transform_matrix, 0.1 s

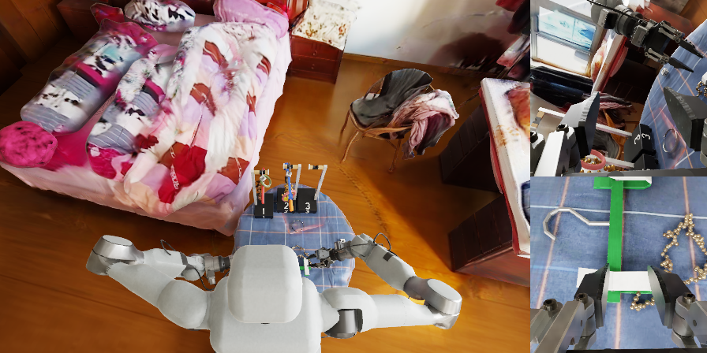R 276 -199 65, -3 67 -74, 100 5 1, 35. L 258 23 235, 26 -96 -9, -43 -3 -90, 53. Camera -100 -13 1442, 53 2 -84, 2 -100 -1
right matrix: -0.044 0.999 -0.027 0.276 0.739 0.051 0.671 -0.199 0.672 0.010 -0.741 0.065; gripper: 0.035
left matrix: -0.863 -0.434 0.258 0.258 -0.271 -0.031 -0.962 0.023 0.426 -0.900 -0.091 0.235; gripper: 0.053

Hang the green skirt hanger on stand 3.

right matrix: -0.036 0.999 -0.022 0.268 0.796 0.042 0.604 -0.188 0.604 0.004 -0.797 0.064; gripper: 0.036
left matrix: -0.863 -0.435 0.258 0.258 -0.271 -0.032 -0.962 0.023 0.427 -0.900 -0.090 0.235; gripper: 0.054
